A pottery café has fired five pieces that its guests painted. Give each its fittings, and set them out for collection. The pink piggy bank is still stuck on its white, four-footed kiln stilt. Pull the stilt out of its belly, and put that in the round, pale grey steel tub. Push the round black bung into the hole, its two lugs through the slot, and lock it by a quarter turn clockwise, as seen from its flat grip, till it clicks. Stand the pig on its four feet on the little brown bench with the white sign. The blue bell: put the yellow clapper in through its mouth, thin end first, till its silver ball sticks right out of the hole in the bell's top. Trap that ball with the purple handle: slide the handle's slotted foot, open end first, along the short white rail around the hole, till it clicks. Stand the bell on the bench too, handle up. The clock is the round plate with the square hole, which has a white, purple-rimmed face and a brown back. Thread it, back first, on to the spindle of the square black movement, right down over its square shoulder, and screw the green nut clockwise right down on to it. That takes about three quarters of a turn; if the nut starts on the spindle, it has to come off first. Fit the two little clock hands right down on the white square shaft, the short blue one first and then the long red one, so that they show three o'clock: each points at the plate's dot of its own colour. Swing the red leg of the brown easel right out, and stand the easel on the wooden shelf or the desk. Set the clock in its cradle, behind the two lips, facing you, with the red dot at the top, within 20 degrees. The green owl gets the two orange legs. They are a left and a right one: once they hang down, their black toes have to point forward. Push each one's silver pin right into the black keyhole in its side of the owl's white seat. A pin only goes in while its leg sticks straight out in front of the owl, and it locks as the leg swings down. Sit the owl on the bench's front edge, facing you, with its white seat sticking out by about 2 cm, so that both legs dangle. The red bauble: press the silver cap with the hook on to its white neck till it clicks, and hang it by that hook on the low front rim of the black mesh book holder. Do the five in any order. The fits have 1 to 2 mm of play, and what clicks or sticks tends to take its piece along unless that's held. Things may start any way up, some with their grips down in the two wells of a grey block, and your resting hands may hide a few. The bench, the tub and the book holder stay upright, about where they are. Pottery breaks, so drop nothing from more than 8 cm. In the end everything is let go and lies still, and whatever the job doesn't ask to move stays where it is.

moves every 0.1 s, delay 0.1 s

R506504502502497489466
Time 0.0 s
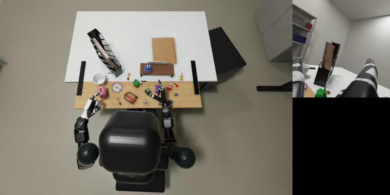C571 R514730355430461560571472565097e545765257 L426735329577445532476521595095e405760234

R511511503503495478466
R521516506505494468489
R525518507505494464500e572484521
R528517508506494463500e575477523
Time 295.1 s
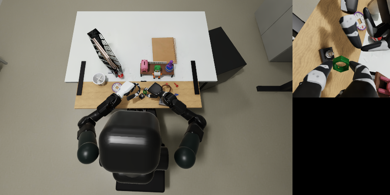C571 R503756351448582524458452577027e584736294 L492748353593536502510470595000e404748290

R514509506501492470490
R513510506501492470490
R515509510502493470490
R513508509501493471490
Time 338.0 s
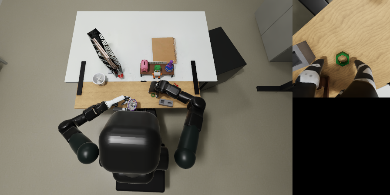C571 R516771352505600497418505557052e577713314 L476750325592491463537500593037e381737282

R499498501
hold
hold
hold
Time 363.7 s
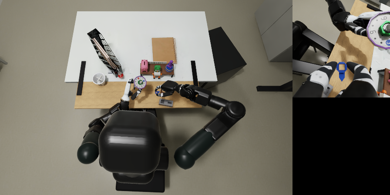C571 R516720337431572492465477591015e608677297 L492720354580441511459460582037e420755288

R457458520506492506490 L498501502
R463471521505493505490 L499501501
R468482521505495504490
R479501514503497501490
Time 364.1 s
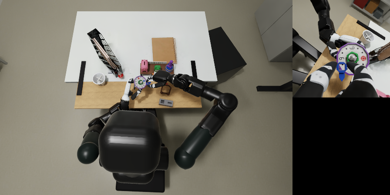C571 R501705348426566491460466585015e598675307 L492720354580442511459459582037e419755289

R486513507501499500490
R493511502
R498507501
R500503501
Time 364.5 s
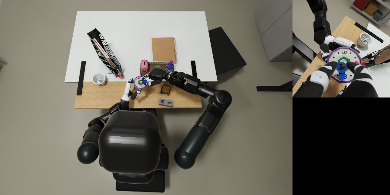C571 R497708349426566490458466584015e594676310 L492720354580441511459459582037e419755289

R501501502
R501501502
hold
hold
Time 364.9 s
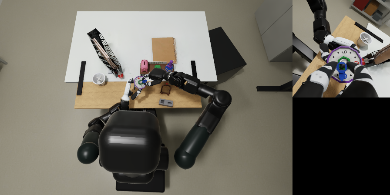C571 R497708349426566491459465584015e594676310 L492720354580441511459459582037e419754289

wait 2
R498499499
R495497498
R494496497
R493497497501500500490
R493498497
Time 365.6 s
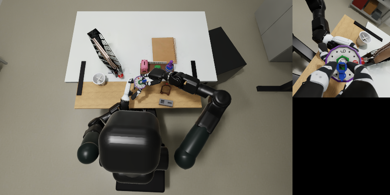C571 R497708350426567492460465585015e594676311 L492720354580441512459459582037e419754289

R495498496
R497498497
R498498498
R498498499
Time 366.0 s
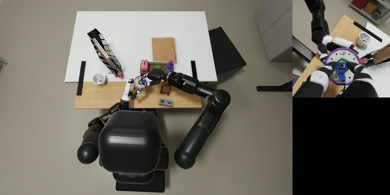C571 R495708349426567493460465584015e593676311 L492720354580441512459459582037e419754289

R498498499
R499498499
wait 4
R501500500500502500490
R502500501
R500501501
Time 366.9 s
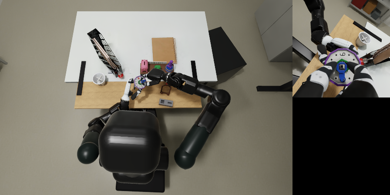C571 R495708349426567493460465585015e593676311 L492720354580441512459459582037e419754289

R498504502
R497506502
R497507502
R498506501e497497502
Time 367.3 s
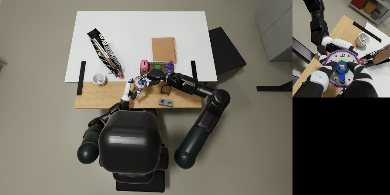C571 R494708349426567493460464584015e593676312 L492720354580441512459459582037e419754289

R498508502e497497502
R497506502
R496502502
R497505502
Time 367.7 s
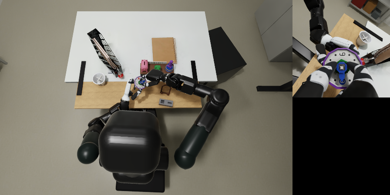C571 R494711350426567493461465585015e592676312 L493721354581442511459459582037e419754289

R497507502
R497506501
R497507501
R497509501
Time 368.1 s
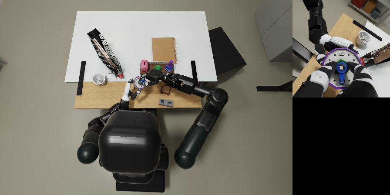C571 R493712351426567494461464585016e591677313 L492721354581442512458459581037e419754289

R500500500
R500500500
hold
hold
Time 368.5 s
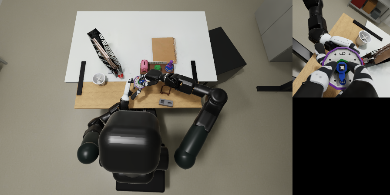C571 R493713351426567494461464585016e590677313 L492721354580442512458460581037e418754289

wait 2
R501501500500500500523
R500501500500500500523
R500501500500500500513
R500500500500500500505
hold
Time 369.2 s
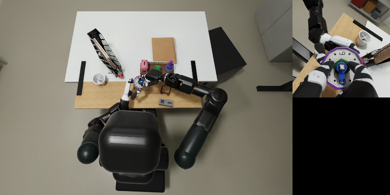C571 R493713351426567494461464585023e591676313 L492721354580442512458460581037e419754289

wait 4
R503480496
R507460493
R528468505499506497512
R549487518497511494512
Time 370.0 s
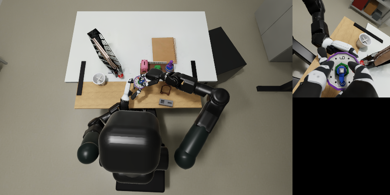C571 R495704349426567493461466586027e593673311 L492721354580442512458460581037e419754289

R559511523494513493508
R559524523494513493505
R555532520494513494500
R553537518493512494500
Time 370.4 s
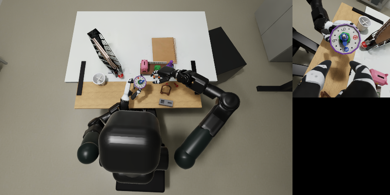C571 R514710355432573497471476593032e600670305 L492721354580442512458460581037e419754289

R551540516493511494500
R549542516494510494500
R547545515494510494500
R545547514493510494500
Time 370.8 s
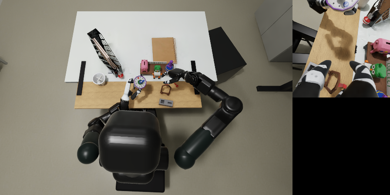C571 R535726362438579500484487598032e605675301 L492721354580442512458460581037e419754289

R541549512493509495500
R537551511494508495500
R536554510493507495500
R535554509493507495500
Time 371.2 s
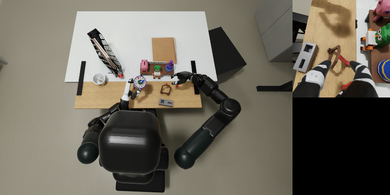C571 R552744368444583501495495600032e606683300 L492721354580442512458460581037e419754289

R531554508494507495500
R528553507495506496500
R522547505495505497500
R517542503495504497500
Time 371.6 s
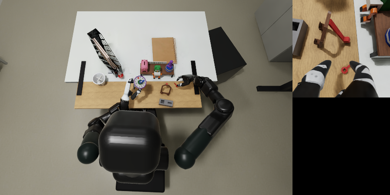C571 R563759371448585501504501600032e604691302 L492721354580442512458460581037e419754289

R509531501497502498500e491524503
R505523500e493520501
R501515497
R500509497
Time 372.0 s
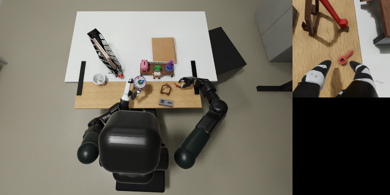C571 R568770372450586500507504600032e601698304 L492721354580442512458460581037e419754289

R498503498
hold
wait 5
R497505502
R495509503
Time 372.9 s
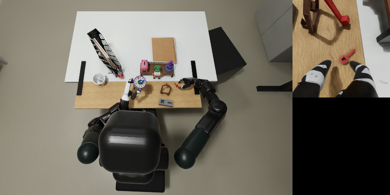C571 R568771372450587500507504600032e600700304 L492721354580442512458460581037e419754289

R493511502
R493509502
R494509501
R496508501
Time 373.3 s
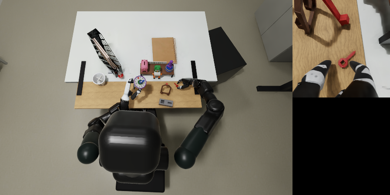C571 R566775373450587499507505600032e598702305 L492721354580442512458460581037e419754289

R496508500
R497507500
R497506500
R498504500
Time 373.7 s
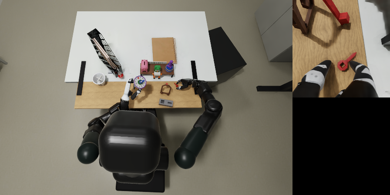C571 R565777373450587499507505600032e597703305 L492721354580442512458460581037e419754289

R499502500
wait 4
R498498502
R496497503
R497497503501500500463
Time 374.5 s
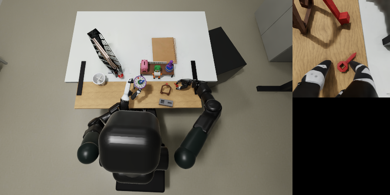C571 R564778373450586499506505600032e597704305 L492721354580442512458460581037e419754289

R498498501501500500463
R500498501500500500492
R501499500500500499491
R500499500500500499491
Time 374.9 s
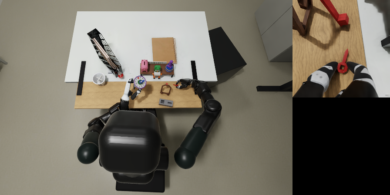C571 R564777373450586500507504600015e596704306 L492721354580442512458460581037e419754289

R500498501500500500491
hold
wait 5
R501480499 L489498502504493506490
R502459499500501501491 L478496503508487511490
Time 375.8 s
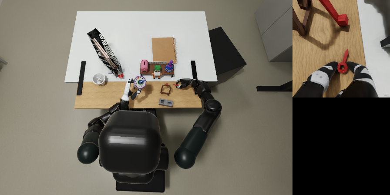C571 R563777373450587499506504600015e597703305 L492720354581443512458458581037e418754289

R492442503506499508491 L480499503510483512490
R484436506511498514491 L488503503511482512490
R475442501511498516491 L500506501509486509490
R469448496509498516491 L506506500507488507490e518510490
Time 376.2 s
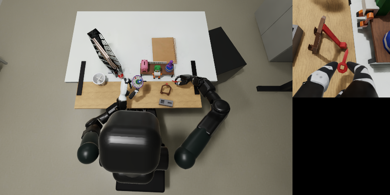C571 R557757374439579504503497600015e603695302 L487719355586454521451438562037e416754288

R466452490508497515491 L509507500505491505490e522512489
R464453488508497514491e511499489 L508508501502493501490
R463455484507497514491e510501489 L504506502500496500490
R463461480506497514491 L501503502
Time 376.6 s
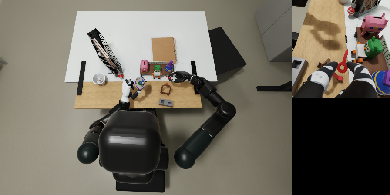C571 R538732371421561511500482598015e607692298 L492721354586457527450431552037e422757285

R462466475504497513491 L498502502e507505493
R460463475504497513491 L498502501e508505492
R457465472504497512491 L498503501
R455468469504496512491 L499503501
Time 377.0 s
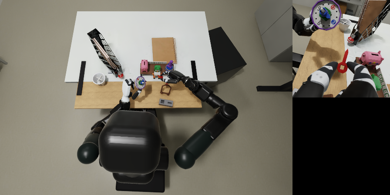C571 R524720363413547512500476597015e608692297 L491721354586457528449431551037e423758284

R455472467504495511491
R456477468503496510491
R459489474501496508491 Le507504494
R463498480501496506491 Le507504494
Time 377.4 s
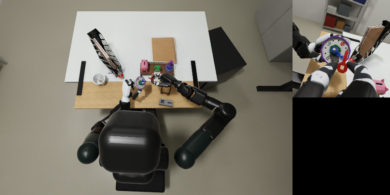C571 R508709353407534511500470595015e606693299 L491721354586457528449431551037e424758283

R473507492500498504491
R481511499
R491509502
R496505501
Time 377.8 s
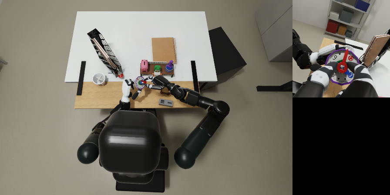C571 R498709349405530508498469595015e602698303 L491721354586457528448431551037e425759282

R499502501
R500501502
R501501502
hold
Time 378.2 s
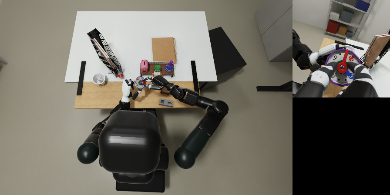C571 R498710350405530508498470595015e601698303 L491721354586457528449431551037e425759282

hold
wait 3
R499501499500502496491
R498501499500503492491
R497498497500501495491
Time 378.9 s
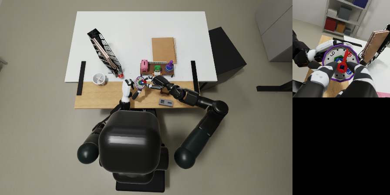C571 R499712351407534511501470595015e601698303 L491722354586457529449431551037e425759282

R497494497e499488503
R499497498e500491502
R499495499
R499496499
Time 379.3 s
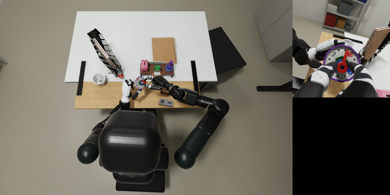C571 R498712351408537512501470595015e600695305 L491722355586458529449432552037e425759281

R499497498
R499498498
hold
hold
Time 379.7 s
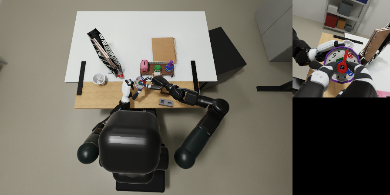C571 R498712350408536512500470595015e600695305 L491722354586458529449432552037e425759281

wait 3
R501500500
R502501501
R499502501500499500491
R496504500e497491504
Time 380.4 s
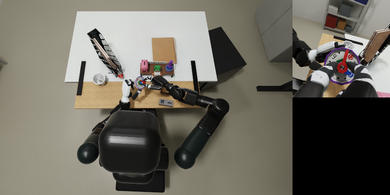C571 R497711350407535510499470595015e600694305 L491722354586458529449431552037e425759281

R495506500e495490505
R495503503
R500500500
R500500500
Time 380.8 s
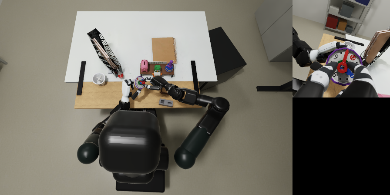C571 R496712350407535510499470595015e599692306 L490722355585457530448432551037e425759281

hold
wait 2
R501502501
R504502501505495498491
R506503501511489496491
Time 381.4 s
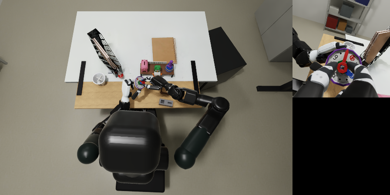C571 R496711349407536508496467594015e599691306 L490722355586457529448432551037e425759281

R506503504502499498491
R504502506491511502491
R499500502487513504491
R495500499487512505491
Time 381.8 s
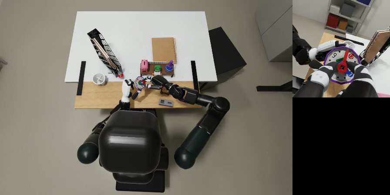C571 R498712351407535512503473596015e600690306 L491722355586458529449431552037e425759281

R496502498499501501491e497491504
R497503496510490497491e498485503
R498502499511488495491
R497501499509490496491
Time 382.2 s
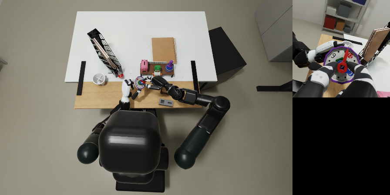C571 R497712350407535511500470595015e599689307 L490722355586458529448432552037e425759281

R497502501501499499491
R497503500494506501491
R498503499496504501491
R498501498
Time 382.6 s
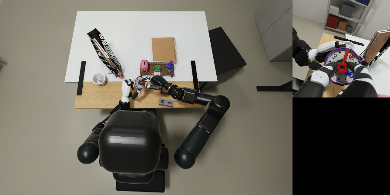C571 R496712350407536510499469595015e599688307 L490722355586458530448432551037e425759281

hold
R499502499
R499502499
R499502499
R499502499
R499502499
R500501498499500500491
R501500498
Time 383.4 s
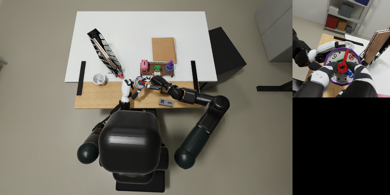C571 R496712351407535510499470595015e598688307 L490722355586458530448432551037e425759281

R499502500
R497504502
R496505502e495496504
R494506501e493495505
R500500500500500500491 L502499498
R500500500 L503497497
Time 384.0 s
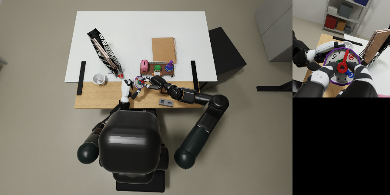C571 R495713351407534511500469595015e597688308 L489723356585458531448432551037e425759281

R501501501 L503497497
R502500500 L503497497
R502500499 L503498497
R503499499 L503498497
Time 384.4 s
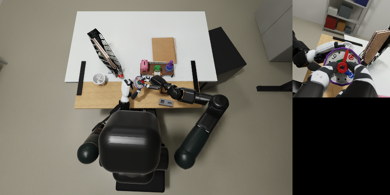C571 R495713351407534511500469595015e597688308 L489723356585458531448432551037e425759281

R504499500 L502498498
R504499500 L502499499
R504499500
R503499499
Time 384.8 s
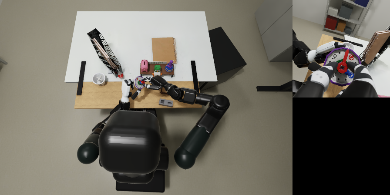C571 R496712350406534511500469595015e598688308 L490722355585457530448432551037e425759281

R503499499
R503498500
R503499501
R503499501
